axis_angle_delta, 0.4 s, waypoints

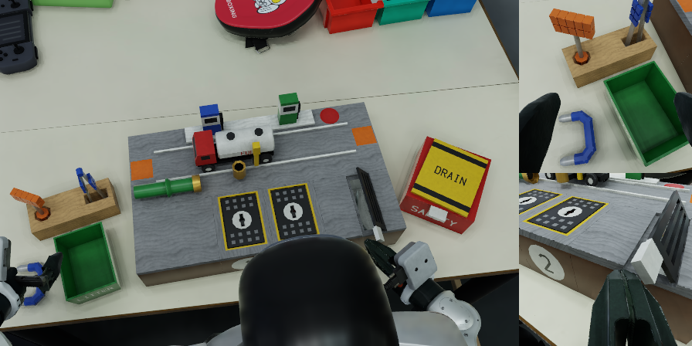R 188 -163 86, 85 48 -23, 49 -87 1, 0. L 227 364 140, 80 -15 -58, -18 -98 1, 82. Camera -55 55 849, 46 -7 -88, -14 -99 0

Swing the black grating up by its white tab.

right position: 0.3 -2.2 2.6; rotation: 0.68 -0.56 -0.48 1.7
left position: 0.0 0.0 0.0
